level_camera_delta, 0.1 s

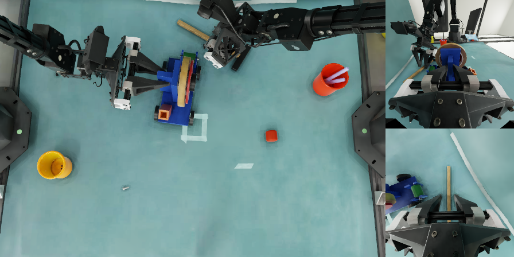R 59 763 384, -47 84 29, 51 -1 86, 36. L -55 695 256, 99 11 -13, -13 0 -99, 12. Camera 782, 1 98 21, 100 -1 0

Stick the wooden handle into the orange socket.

R505505500499500499464 L500500500500500500488
